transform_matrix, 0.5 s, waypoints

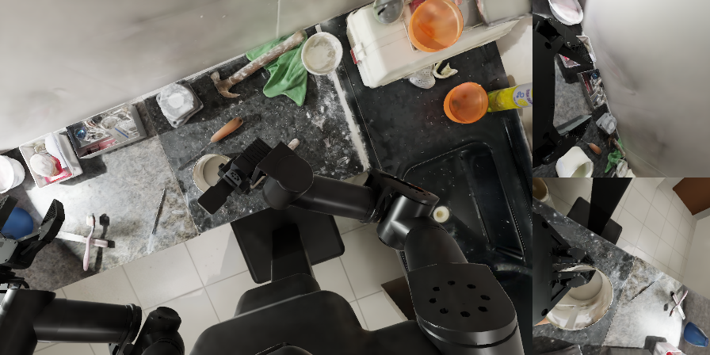R 226 69 90, -21 46 -86, 90 43 1, 11. L 373 434 279, 74 -35 -58, -40 -92 4, 103. Camera 286 -99 880, -9 6 -99, -34 -94 -3
right matrix: -0.371 0.905 -0.209 0.226 0.781 0.425 0.457 0.069 0.502 0.006 -0.865 0.090; gripper: 0.011
left matrix: 0.544 -0.398 0.738 0.373 -0.202 -0.917 -0.345 0.434 0.814 0.039 -0.579 0.279; gripper: 0.103

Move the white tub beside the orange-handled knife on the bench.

right matrix: -0.373 0.904 -0.208 0.225 0.780 0.427 0.458 0.068 0.503 0.009 -0.865 0.089; gripper: 0.040
